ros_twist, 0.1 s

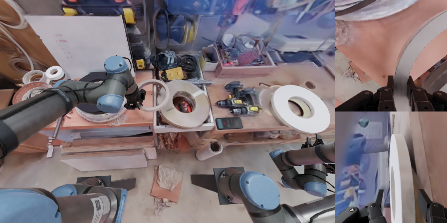R 210 -897 55, 84 -53 -8, -7 4 -100, 48. L 420 115 146, -2 -11 -99, 73 -68 6, 20. Camera 72 1 808, 42 -5 -91, -6 -100 3

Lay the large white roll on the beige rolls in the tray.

right_twist: {linear: {x: 0.097, y: -0.016, z: -0.029}, angular: {x: -0.09, y: -0.10, z: 0.22}}
right_gripper: {position: 0.048}
left_twist: {linear: {x: 0.005, y: 0.074, z: 0.223}, angular: {x: 0.12, y: 0.00, z: 0.00}}
left_gripper: {position: 0.000}
